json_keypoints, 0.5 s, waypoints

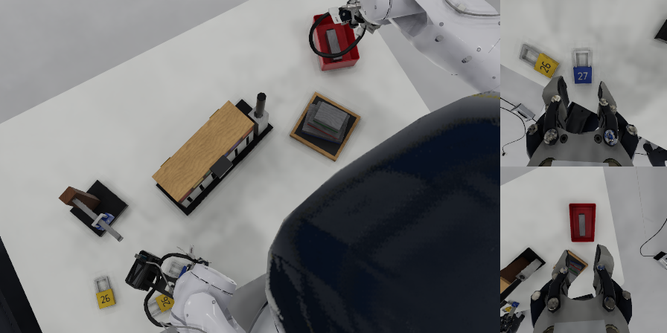R 529 -348 207, 32 -13 -94, -40 -92 -1, 42. L 289 204 41, 21 13 -97, 52 -85 0, 52. Camera 260 71 1023, 16 -10 -98, -54 -84 0
{"right": {"points": [490.7, -331.7, 320.0, 541.7, -319.1, 207.7, 516.9, -376.2, 207.3]}, "left": {"points": [263.8, 188.3, 156.9, 307.6, 173.4, 40.5, 270.0, 234.6, 40.7]}}

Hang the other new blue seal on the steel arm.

{"right": {"points": [490.5, -331.8, 319.7, 541.5, -319.4, 207.4, 516.8, -376.3, 207.0]}, "left": {"points": [269.1, 192.3, 129.2, 299.1, 199.4, 12.8, 288.6, 216.4, 12.8]}}
